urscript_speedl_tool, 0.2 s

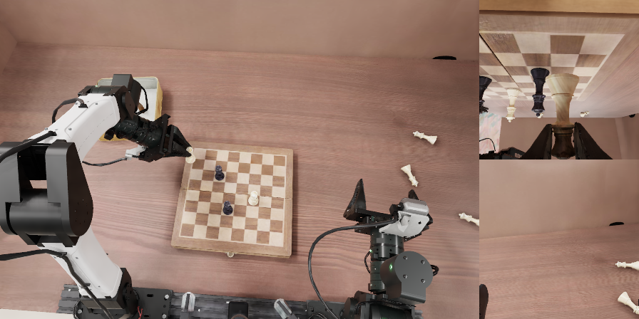R 291 621 222, 19 4 98, 98 7 -19, 96. L -129 701 353, 71 70 -4, 5 0 100, 16. Camera 809, 0 90 43, 100 0 0

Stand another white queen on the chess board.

speedl(in_tool([0.000, 0.000, 0.000, 0.00, 0.00, 0.00]), a=5) # right
rq_move(1) # right
speedl(in_tool([0.047, -0.003, 0.042, 0.02, -0.02, -0.03]), a=5) # left
rq_move(254) # left
